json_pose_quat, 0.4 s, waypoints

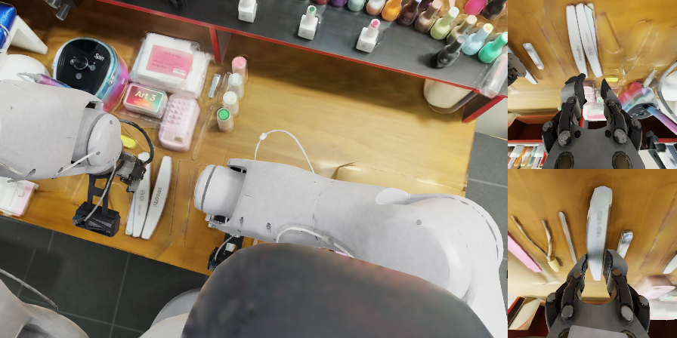R 282 112 32, 1 -1 -100, -3 100 -1, 29. L 279 330 126, 0 0 -100, -3 100 0, 25. Camera 169 43 931, 23 8 -97, 31 -95 0
{"right": {"position": [0.282, 0.112, 0.032], "rotation": [0.007, -0.015, 1.000, -0.003], "gripper": 0.029}, "left": {"position": [0.279, 0.330, 0.126], "rotation": [0.001, 0.014, -1.000, 0.001], "gripper": 0.025}}

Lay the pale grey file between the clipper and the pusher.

{"right": {"position": [0.280, 0.113, 0.015], "rotation": [0.001, -0.012, 1.000, 0.000], "gripper": 0.000}, "left": {"rotation": [0.001, 0.013, -1.000, 0.001]}}
